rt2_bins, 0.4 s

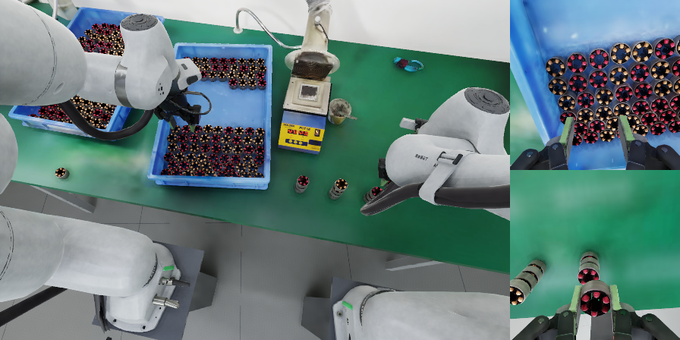R 335 -316 126, -4 1 -100, -7 -100 0, 35. L 405 297 126, -3 -1 -100, 2 -100 1, 55. Camera -2 -3 831, 40 8 -91, 19 -98 0

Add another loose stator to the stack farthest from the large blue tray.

0 123 133 128 127 128 135 254 119 173 128 127 127 128 100
